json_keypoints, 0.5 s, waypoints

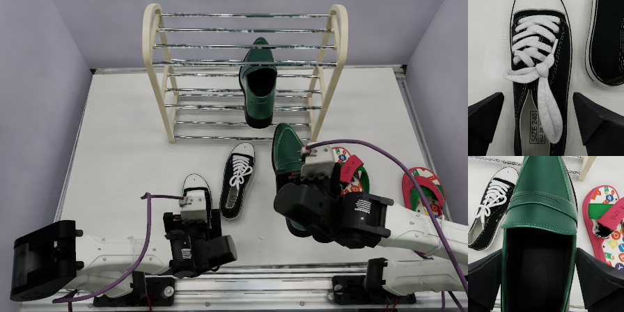R 193 -105 235, 86 8 -50, 11 -99 4, 81. L 166 152 57, 85 7 -52, 7 -100 -1, 81. Camera -144 44 952, 50 0 -87, -1 -100 -1
{"right": {"points": [89.8, -114.3, 294.3, 187.9, -55.1, 232.7, 199.1, -155.1, 236.7]}, "left": {"points": [64.0, 144.6, 119.4, 169.7, 102.2, 56.4, 162.4, 202.7, 57.2]}}

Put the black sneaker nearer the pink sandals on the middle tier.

{"right": {"points": [83.2, -110.1, 342.8, 196.2, -82.0, 301.1, 195.3, -142.1, 301.3]}, "left": {"points": [63.8, 143.9, 118.9, 168.5, 101.5, 54.8, 161.9, 200.8, 55.6]}}
